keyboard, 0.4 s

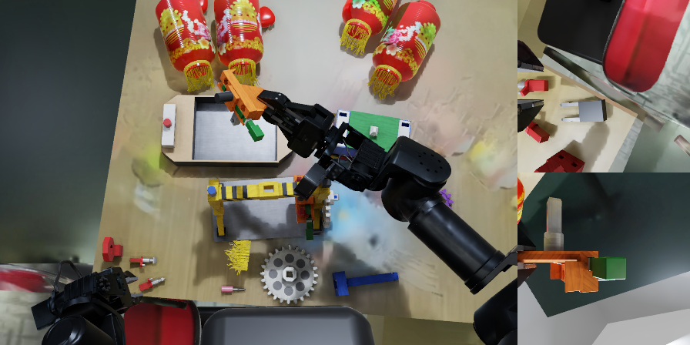R 12 875 347, -83 -9 55, 34 -86 38, 10. L -264 1110 22, 20 98 7, -36 0 93, 29. Camera 1162, 0 97 24, 100 0 0

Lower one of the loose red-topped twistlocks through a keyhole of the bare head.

R> x10 L> d5 f22 w1 z2
